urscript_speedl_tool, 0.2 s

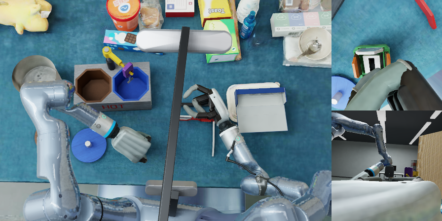R 57 1162 393, -94 -34 0, 2 -8 100, 20, tips -13 103 113, -28 124 134, -31 81 85, -49 78 81, -63 79 64. L -90 1300 283, -2 100 2, 72 3 -70, 20, tips 15 100 115, 35 121 134, 29 80 71, 47 78 67, 63 84 55. Camera 1356, 0 95 30, 100 0 0

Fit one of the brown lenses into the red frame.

speedl(in_tool([0.000, 0.000, 0.000, 0.00, 0.00, 0.00]), a=5) # right
rq_move(186) # right
set_thumb([0.000, 0.000, 0.000]) # right
set_index([0.000, 0.000, 0.000]) # right
set_middle([0.000, 0.000, 0.000]) # right
set_ring([0.000, 0.000, 0.000]) # right
set_little([0.000, 0.000, 0.000]) # right
speedl(in_tool([0.001, 0.002, 0.052, 0.00, 0.00, 0.00]), a=5) # left
rq_move(184) # left
set_thumb([0.000, 0.000, 0.000]) # left
set_index([0.000, 0.000, 0.000]) # left
set_middle([0.000, 0.000, 0.000]) # left
set_ring([0.000, 0.000, 0.000]) # left
set_little([0.000, 0.000, 0.000]) # left
